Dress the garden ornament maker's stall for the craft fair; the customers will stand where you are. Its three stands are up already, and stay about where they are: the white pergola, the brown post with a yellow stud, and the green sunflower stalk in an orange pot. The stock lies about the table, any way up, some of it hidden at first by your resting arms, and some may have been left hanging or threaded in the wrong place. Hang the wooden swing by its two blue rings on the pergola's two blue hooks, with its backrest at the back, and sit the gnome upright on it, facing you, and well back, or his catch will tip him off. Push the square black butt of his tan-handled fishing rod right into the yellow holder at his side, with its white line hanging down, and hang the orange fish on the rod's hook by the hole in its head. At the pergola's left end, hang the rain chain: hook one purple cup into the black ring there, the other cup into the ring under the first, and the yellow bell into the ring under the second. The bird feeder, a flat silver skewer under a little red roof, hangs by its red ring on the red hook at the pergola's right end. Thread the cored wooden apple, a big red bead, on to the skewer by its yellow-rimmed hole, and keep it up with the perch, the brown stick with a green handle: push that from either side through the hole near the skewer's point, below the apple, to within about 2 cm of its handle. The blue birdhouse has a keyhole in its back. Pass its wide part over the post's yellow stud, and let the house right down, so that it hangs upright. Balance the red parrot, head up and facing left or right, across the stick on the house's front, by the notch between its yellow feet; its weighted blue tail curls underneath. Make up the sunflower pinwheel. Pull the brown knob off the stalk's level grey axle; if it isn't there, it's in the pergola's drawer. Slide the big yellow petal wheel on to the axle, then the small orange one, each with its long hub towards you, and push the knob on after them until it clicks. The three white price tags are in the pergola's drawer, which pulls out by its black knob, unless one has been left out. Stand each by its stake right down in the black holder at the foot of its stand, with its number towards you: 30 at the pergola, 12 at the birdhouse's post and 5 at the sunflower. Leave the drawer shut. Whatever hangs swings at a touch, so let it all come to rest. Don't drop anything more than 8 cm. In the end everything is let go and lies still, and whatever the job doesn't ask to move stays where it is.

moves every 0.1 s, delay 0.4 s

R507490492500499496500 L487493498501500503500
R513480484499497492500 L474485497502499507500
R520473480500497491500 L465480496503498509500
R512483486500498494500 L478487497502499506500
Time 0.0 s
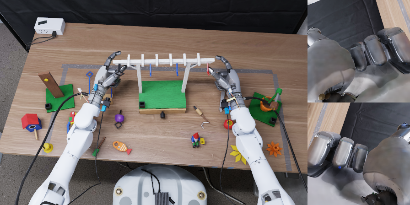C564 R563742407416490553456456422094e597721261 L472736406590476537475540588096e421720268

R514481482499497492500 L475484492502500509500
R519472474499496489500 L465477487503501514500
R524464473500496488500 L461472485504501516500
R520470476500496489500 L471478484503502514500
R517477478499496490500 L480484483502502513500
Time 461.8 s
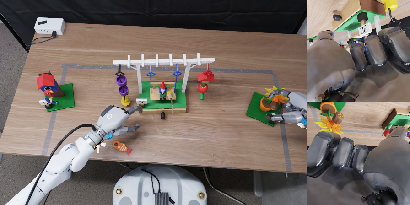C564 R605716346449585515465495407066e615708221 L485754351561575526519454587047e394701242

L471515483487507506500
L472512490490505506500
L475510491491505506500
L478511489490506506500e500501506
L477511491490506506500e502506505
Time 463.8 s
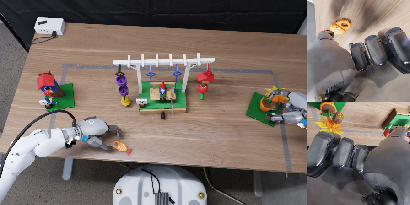C564 R605716346449585515465495407066e615708221 L460772334544587478546499589047e388692250

L502506499
L504507498500498501500
L504507498
L504508497500498501500
L504508497
L504508496500498501500
L502505498
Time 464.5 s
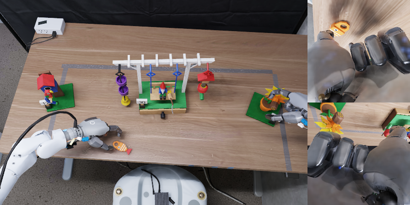C564 R605716346449585515465495407066e615708221 L461774335543588479544500590047e389692249

L503504497
L503505498
L504507498
L504508497
L503507499
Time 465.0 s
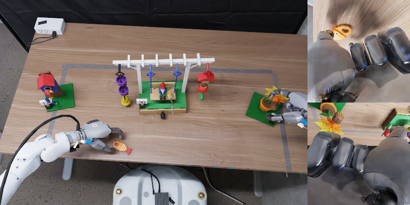C564 R605716346449585515465495407066e615708221 L462777334542589480542500591047e389693247

L502507499
L502507500
L501505500
L501503500
L501503500
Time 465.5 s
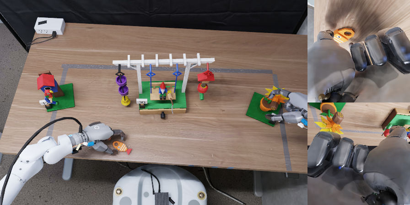C564 R605716346449585515465495407066e615708221 L464780333542589480542500591047e390695247

L501504500
L501505500
L501505500
L501504500
L501503499
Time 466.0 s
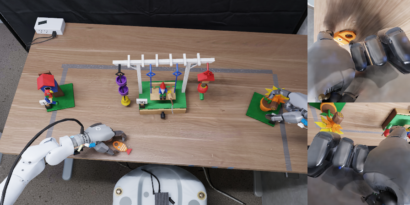C564 R605716346449585515465495407066e615708221 L465782332542589480542500591047e391697247

L500500500
hold
hold
hold
hold
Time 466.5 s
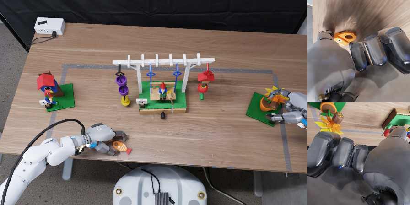C564 R605716346449585515465495407066e615708221 L465783332542589481542500591047e391697247

L500500500500500500460
L500500500500500500460
L500500500500500500472
L500500500500500500472
L500500500500500500472
hold
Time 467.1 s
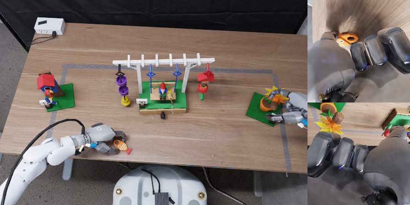C564 R605716346449585515465495407066e615708221 L465783332542589481542500591031e391697247

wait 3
L504481500
L508461501
L511464503507505505490
L512481502513509510490
L517489502514509510490
L520489504514509510490
